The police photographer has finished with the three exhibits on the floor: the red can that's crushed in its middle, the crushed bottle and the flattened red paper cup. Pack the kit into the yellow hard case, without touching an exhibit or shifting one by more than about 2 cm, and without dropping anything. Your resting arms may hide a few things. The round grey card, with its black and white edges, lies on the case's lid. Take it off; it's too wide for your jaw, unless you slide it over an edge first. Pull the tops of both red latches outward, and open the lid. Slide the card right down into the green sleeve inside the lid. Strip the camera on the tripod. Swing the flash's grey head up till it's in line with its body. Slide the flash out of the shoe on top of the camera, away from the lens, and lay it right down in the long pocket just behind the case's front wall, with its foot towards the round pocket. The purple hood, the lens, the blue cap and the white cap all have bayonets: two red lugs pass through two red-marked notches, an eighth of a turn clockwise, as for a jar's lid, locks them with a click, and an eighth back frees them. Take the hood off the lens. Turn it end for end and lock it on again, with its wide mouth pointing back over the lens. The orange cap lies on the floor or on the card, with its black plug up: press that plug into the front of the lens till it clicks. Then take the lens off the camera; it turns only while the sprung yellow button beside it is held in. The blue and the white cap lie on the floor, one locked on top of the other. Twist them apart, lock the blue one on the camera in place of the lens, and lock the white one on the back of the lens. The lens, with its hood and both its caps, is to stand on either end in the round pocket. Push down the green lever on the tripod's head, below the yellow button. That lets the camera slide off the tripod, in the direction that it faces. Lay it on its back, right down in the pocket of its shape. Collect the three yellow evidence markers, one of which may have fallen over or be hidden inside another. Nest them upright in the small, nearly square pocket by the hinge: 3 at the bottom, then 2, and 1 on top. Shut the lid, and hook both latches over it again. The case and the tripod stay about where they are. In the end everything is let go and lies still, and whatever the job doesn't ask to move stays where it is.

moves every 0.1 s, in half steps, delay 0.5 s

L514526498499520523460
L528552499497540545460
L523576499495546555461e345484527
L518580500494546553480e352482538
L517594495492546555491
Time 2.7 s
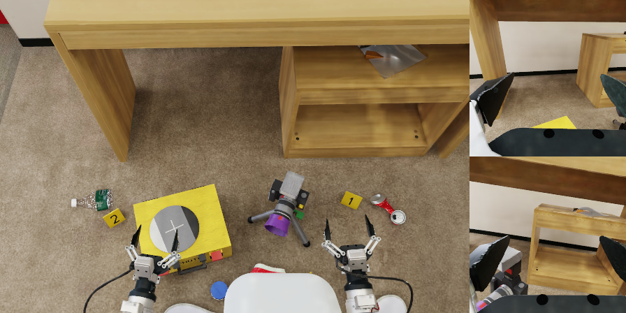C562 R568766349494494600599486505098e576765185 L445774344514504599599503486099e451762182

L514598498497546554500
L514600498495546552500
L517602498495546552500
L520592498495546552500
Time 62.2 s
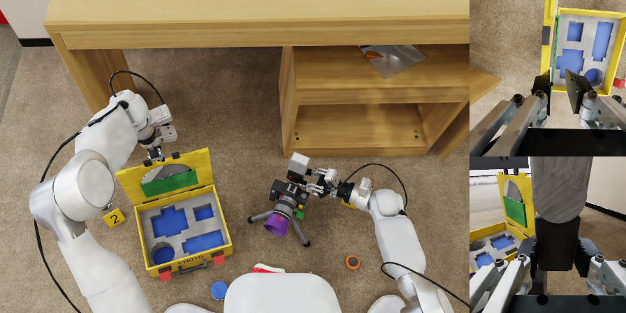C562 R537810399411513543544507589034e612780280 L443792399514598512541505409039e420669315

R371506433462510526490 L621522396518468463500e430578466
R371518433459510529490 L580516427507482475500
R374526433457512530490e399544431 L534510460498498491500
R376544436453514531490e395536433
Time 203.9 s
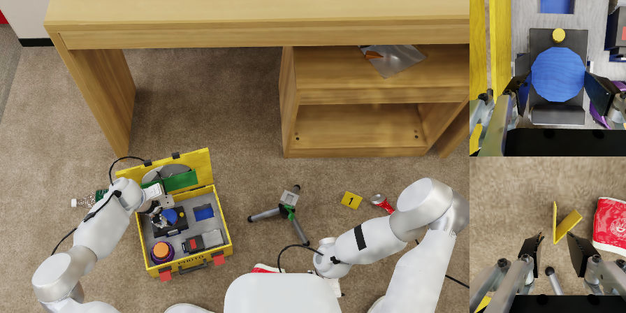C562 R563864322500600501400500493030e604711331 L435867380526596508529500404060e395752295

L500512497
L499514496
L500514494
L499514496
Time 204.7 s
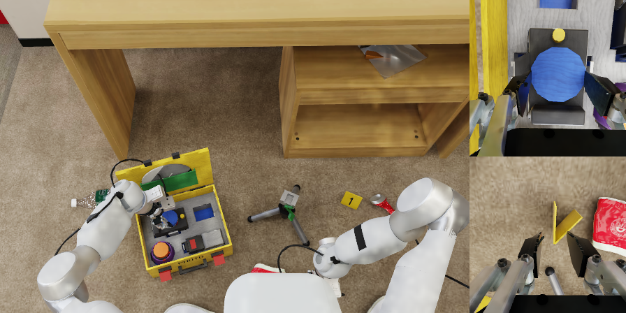C562 R563864322500600501400500493030e604711331 L434870380526596508529500404060e397753296

L500508494
L500500500
hold
hold
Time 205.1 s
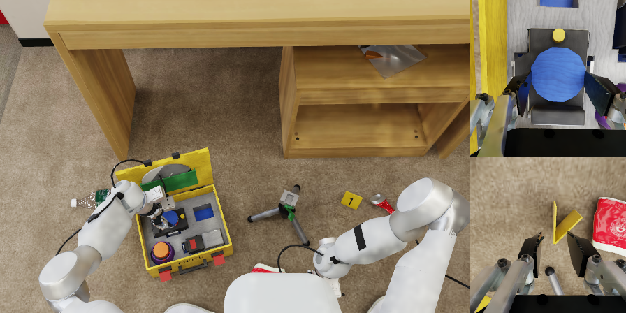C562 R563864322500600501400500493030e603713331 L435871381526596508529500404060e397754297

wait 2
R497558497 L500500500500500500515
R496614496497500500500 L500500500500500500515
R499614490 L499464499500500500513
R502584496e488576495 L500428497500500500505
R499540499500500500470e501540492 L500402503
R500514497500502500470 L505402503
R501502499500502500480 L506442500
L506480500
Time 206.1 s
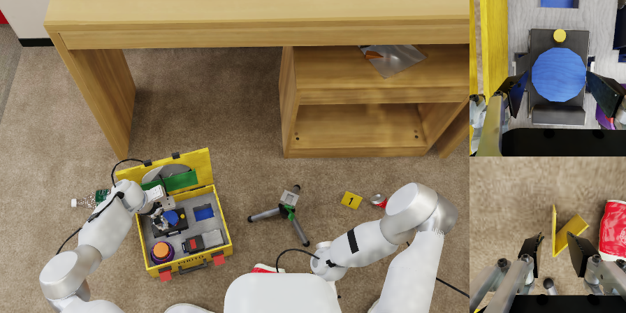C562 R563880322501600500400500493030e600722332 L435869380526596508529500404073e396752296

R503470500 L502502493
R503440500 L502504493
R501452501 L500504494
R501482499 L499502496
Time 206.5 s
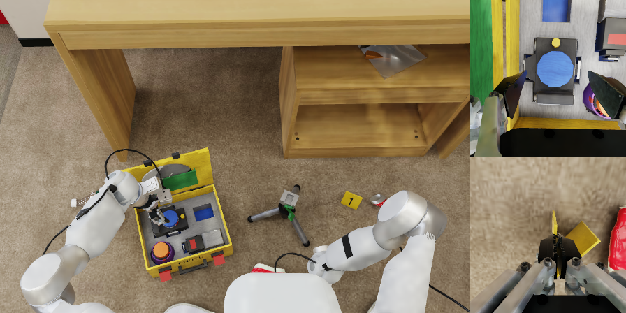C562 R562885322500600500400500493003e599728331 L434852382526596509529501404074e391746294

R504498496
R504498496
R504498499
hold
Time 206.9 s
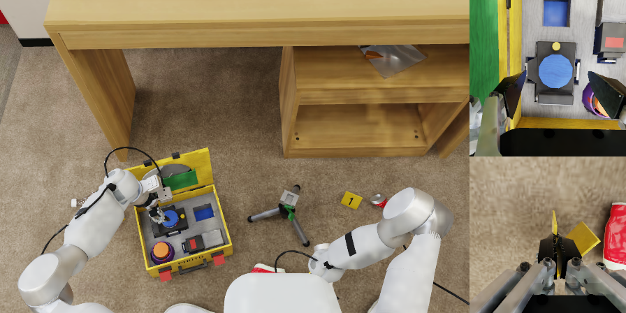C562 R562878322500600500400500493003e601725331 L435852381526596509529501404074e390745293

hold
hold
hold
R491464514502482509498 L543476486515522492514
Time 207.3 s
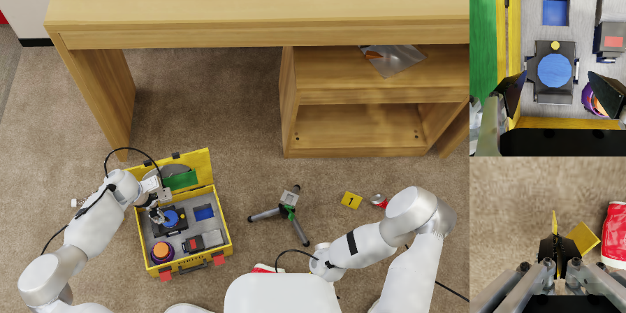C562 R562878322500600500400500494003e602723331 L435852381526596508529500404074e390745293

R480428529505464517498 L590452472529544485514
R472418546507450526498 L616440462537556481511
R464428553508442530498 L619438462537556481500
R464436556510440529498 L616438462535554482500
R460438557510440529498e513450488 L616438462535554482500
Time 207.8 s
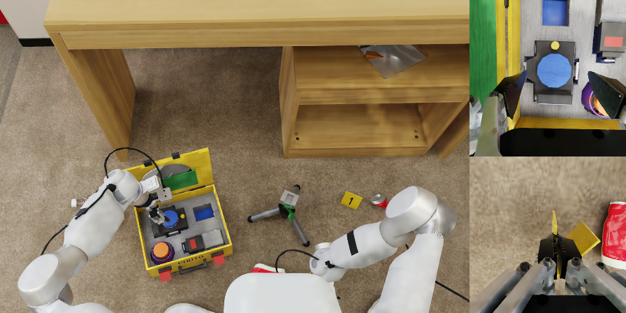C562 R561873323496600500401496484003e603717331 L439849379530595512520506402081e388744290

R454440559510438529498e508462491 L616438462537556481500
R449442563511440530498 L613438462537554481500e501510489
R444442566511440530498 L612440460535554482500e504518496
R441444566511438530498 L614436463534554481500
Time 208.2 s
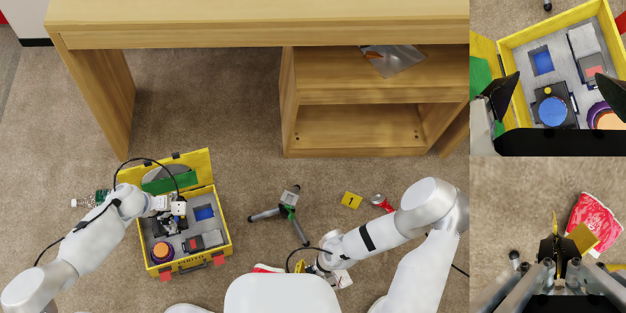C562 R553861331477597499416480450003e605706330 L459839372546587519488528405088e384742284

R438446568511438530498 L616434465535554480500
R438450571511438530498 L613436464537554481500
R438454571511436530498 L569460482522532489500
R439456570511436530498 L526482499507508496500
